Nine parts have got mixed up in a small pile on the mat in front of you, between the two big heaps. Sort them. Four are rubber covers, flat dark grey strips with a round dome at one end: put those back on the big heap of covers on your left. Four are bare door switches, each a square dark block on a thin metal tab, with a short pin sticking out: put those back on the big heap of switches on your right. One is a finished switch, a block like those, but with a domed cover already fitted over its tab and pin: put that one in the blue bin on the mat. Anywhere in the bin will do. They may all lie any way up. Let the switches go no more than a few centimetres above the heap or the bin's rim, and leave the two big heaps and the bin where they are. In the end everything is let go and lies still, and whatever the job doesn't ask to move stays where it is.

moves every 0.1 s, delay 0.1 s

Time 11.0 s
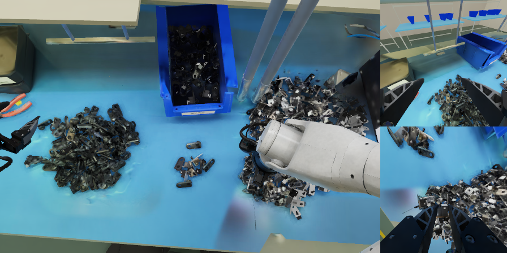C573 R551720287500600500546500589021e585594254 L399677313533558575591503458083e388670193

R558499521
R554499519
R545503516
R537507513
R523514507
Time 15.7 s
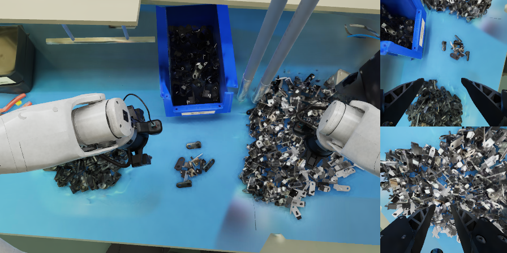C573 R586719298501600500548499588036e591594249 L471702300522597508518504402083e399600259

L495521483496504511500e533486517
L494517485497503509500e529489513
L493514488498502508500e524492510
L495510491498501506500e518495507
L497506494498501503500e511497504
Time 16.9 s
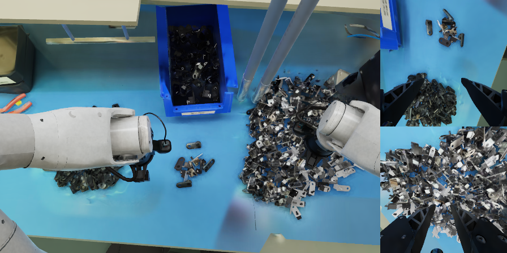C573 R586719298501600500548499588036e591594249 L468713291500600500511500401083e420592268

L524501501500491500487
L533501502500488501487e536496513
L543501503500485500480e549494513
L548501505501482500486
L552510506501480500478
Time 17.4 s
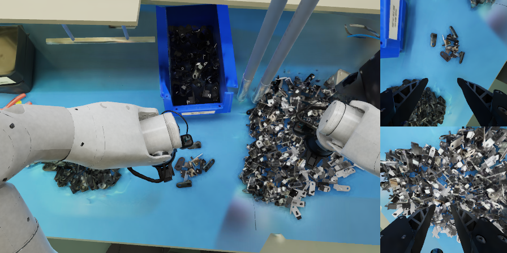C573 R586719298501600500548499588036e591594249 L483713291500600499534499406062e434592272

L555518505501479500484
L552526504501481500480
L549530505501483500487
L539529504500486500486
L531525503500489500492
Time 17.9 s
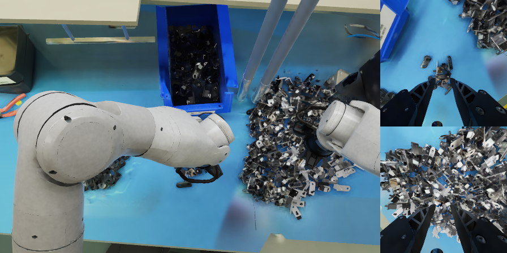C573 R586719298501600500548499588036e591594249 L508724292500600500564500423030e459600278

L518516502500493500494
L508509501501497500500e495519510
L502503502e489513509
L503501497
L502500499
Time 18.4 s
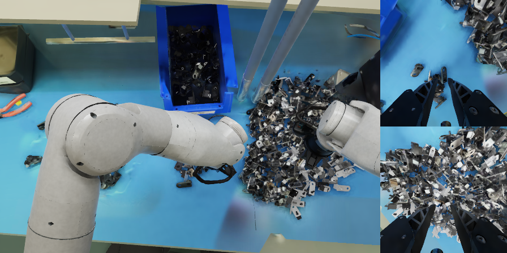C573 R586719298501600500548499588036e591594249 L515730292499600501571501429023e464609281

hold
hold
L502501501
L503501503
L503505504
L504508504e496516507
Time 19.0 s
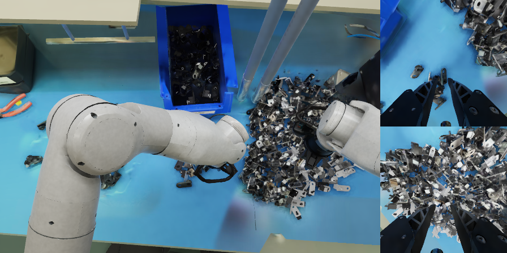C573 R586719298501600500548499588036e591594249 L516730293500600501571501430023e464610281

L502513502e495519508
L502515501
L500516500
L500517500
L500516499
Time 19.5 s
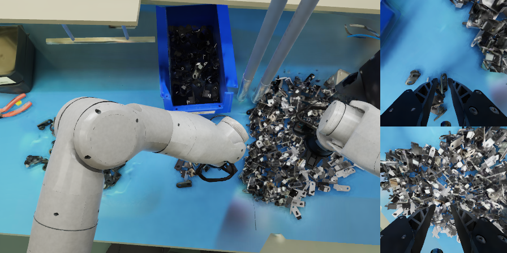C573 R586719298501600500548499588036e591594249 L517737294500600501571501429023e463617284

L500514499
L500509499
L500505499
L500502500499500500493
L500502499499500500493
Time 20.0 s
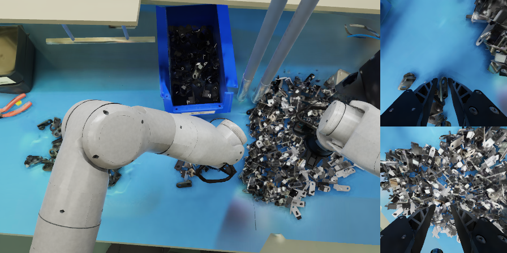C573 R586719298501600500548499588036e591594249 L517742294500600501571501429022e465620284

L500501500500500500488
L499501499500500500489
L499501499500500500491
L499501500500500500492
L498501500500500501493
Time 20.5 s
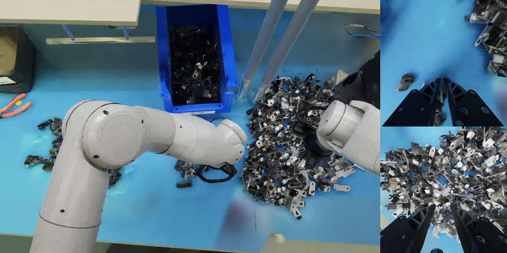C573 R586719298501600500548499588036e591594249 L517742294501600500571500430009e465621284

L496502501501500501494
L498501500
hold
hold
hold
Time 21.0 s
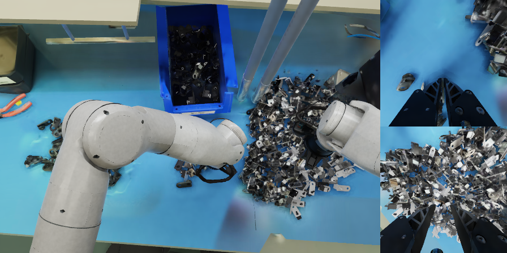C573 R586719298501600500548499588036e591594249 L517742294500600501571500430003e465620284

hold
L499497500
L499494500
L499486500
L501479500
L501473499
L500472498499501500498
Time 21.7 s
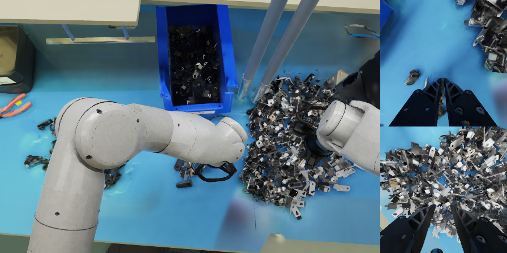C573 R586719298501600500548499588036e591594249 L516736294500600501571501430003e463616284

L491473494500505500498
L482476491500507499498
L471483485499511499498
L465488482499513500498
L460494478499514501498
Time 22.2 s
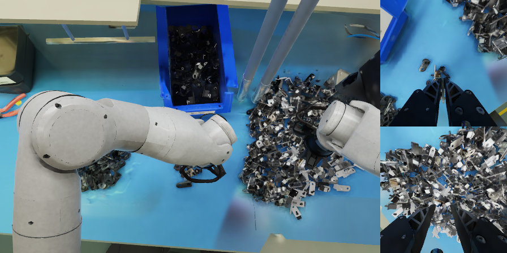C573 R586719298501600500548499588036e591594249 L509725292500600501564501423003e454606282

L458498478499515500498
L459499479499514500498e461495494
L463499480499513500498
L473499484499510500498
L480499488499507500498
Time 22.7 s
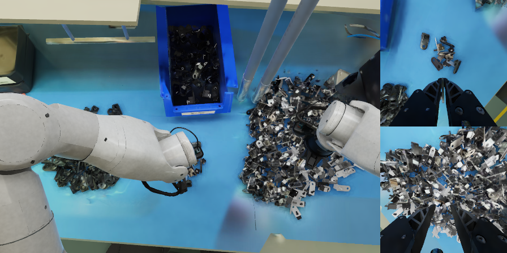C573 R586719298501600500548499588036e591594249 L486724284500600501541501409003e435602280

L490499494499504500498
L497499497
hold
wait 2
L496497501
L490495502
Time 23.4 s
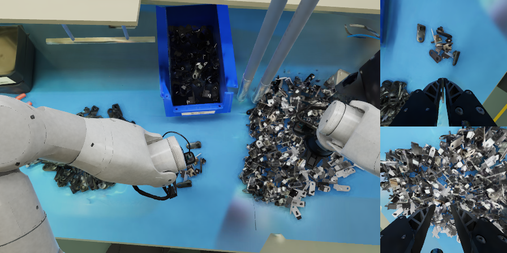C573 R586719298501600500548499588036e591594249 L482724282500600500536500407003e431601279

L477493504
L467491505
L455492508
L448494509e466488473
L441497510e468488469
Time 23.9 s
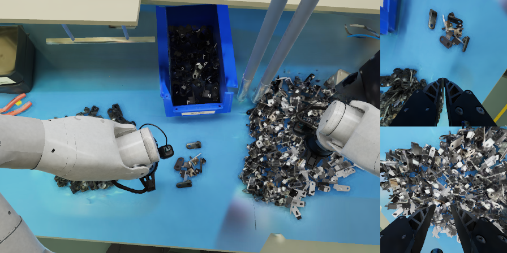C573 R586719298501600500548499588036e591594249 L466720286500600500535501407003e416598271

L436498513
L434500513
L434499515
L437499515
L439499515
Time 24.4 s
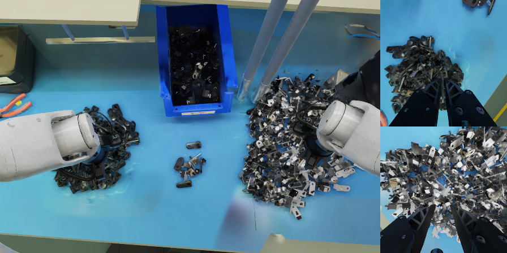C573 R586719298501600500548499588036e591594249 L434720293500600500535500406003e400595256

L447500513
L454500512
L467505509
L476510507
L488516502
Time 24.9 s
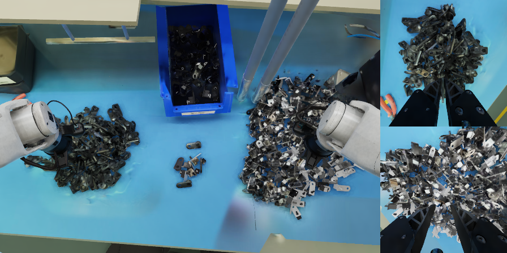C573 R586719298501600500548499588036e591594249 L412721299500600501536501407003e396595251

L494519500
L499518501
L500517501
L500512501
L500508501
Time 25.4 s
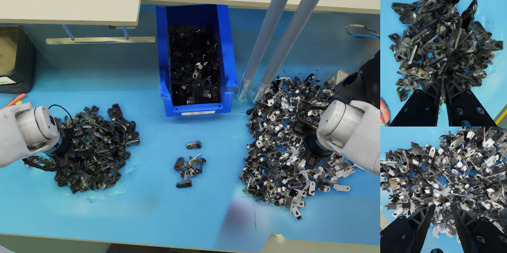C573 R586719298501600500548499588036e591594249 L410729299500600500536500407003e395600255

L500504502501500500516
L500502502501500500516
L500501501500500500512
hold
hold
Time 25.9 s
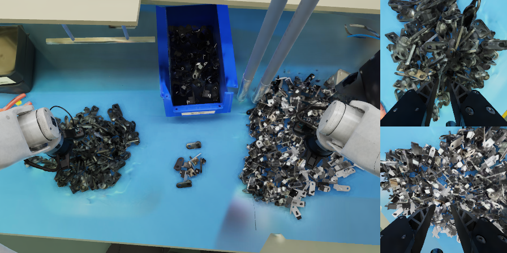C573 R586719298501600500548499588036e591594249 L410731299500600500536501407018e395601255

hold
R494500500500498500500 L500492500
R489500500500496500500 L500484500
R476500500500490500500 L500475500
R466501500500485500500 L500471499
R452501500499480501493 L500479500
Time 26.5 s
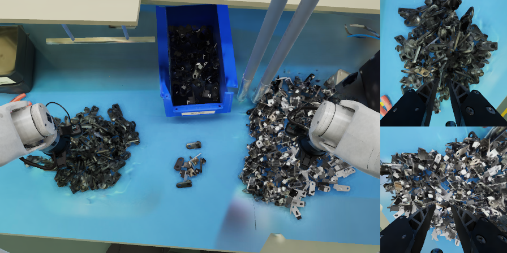C573 R579719299501600501539499592036e588593251 L410723300500600500536500407018e396598253

R445501499499477501493 L500490499
R437502499499473500491 L500497497
R432504499500471500495 L500499498
R428508499500470501492
R429512499499471501494
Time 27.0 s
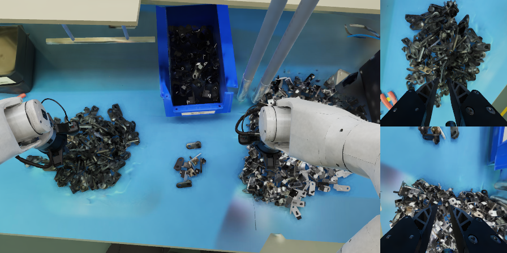C573 R550720300501600501495499600024e573592261 L410719300500600501536501407018e396594250

R433516500499472500492e460516525
R436517500500473500495e461519522
R444517499500478501494
R452517500499481501500
R466514501499486500500
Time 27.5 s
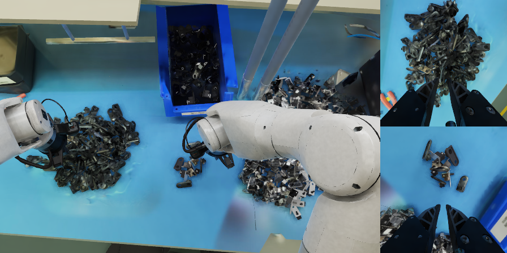C573 R519727301501600500450500587014e554599272 L410719300500600500536501407018e396594250

R474510501500490500500
R486505500500495500500
R494502500
hold
hold
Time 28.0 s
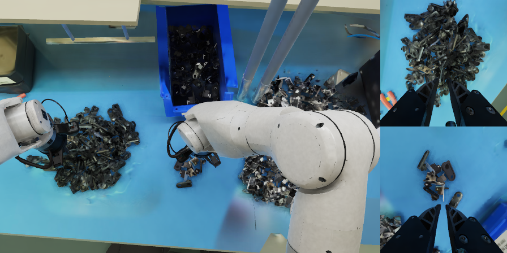C573 R510731302501600500440501580013e547603275 L410719299500600500536501407018e396594250

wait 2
R498501499
R496501497
R495505496
R494509496
R496514497
R498516499
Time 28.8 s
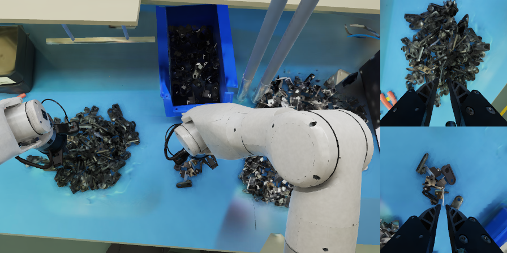C573 R508733300501600500440501580013e545605276 L410719299500600500536501407018e396594250

R501516500
R501516500
R501514501
R501511500
R501506501
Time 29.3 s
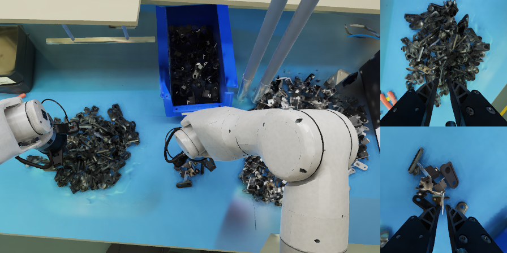C573 R507740300500600500440501580013e544610278 L410719299500600500536501407018e396594250

R501502501
R501501501501500500495
R501501501501500500495
R501501500500500500492
R501500500500500500494
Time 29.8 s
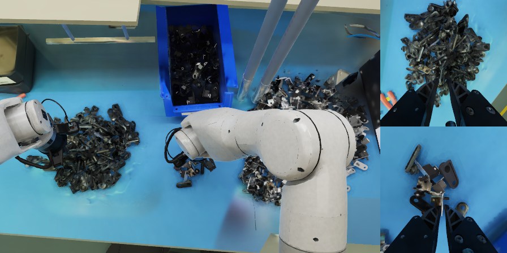C573 R507742300500600500440500580004e544611278 L410719299500600500536501407018e396594250

hold
hold
hold
R501497500
R500493500
R500485501
